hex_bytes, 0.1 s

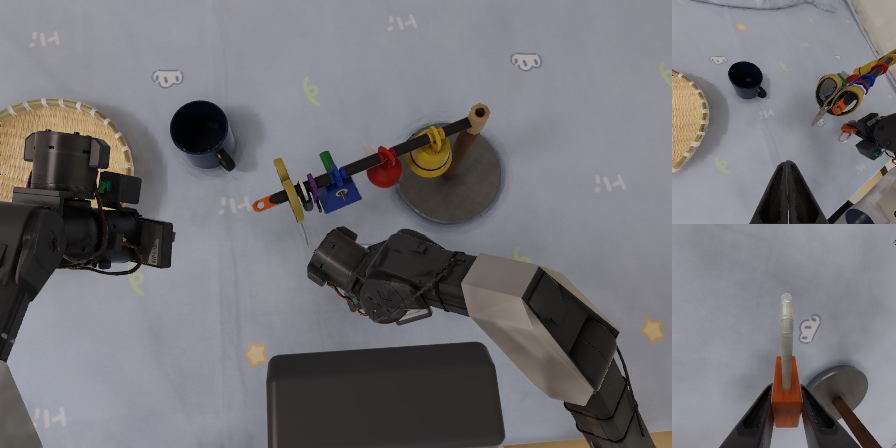R 103 915 149, 24 92 30, -36 -20 91, 20. L -204 752 165, 36 91 19, 92 -31 -25, 0. Camera 1002, 0 97 23, 100 0 0

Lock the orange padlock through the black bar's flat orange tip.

8738327C77B984F8C2FFF8227FB8147A48378C2FFF
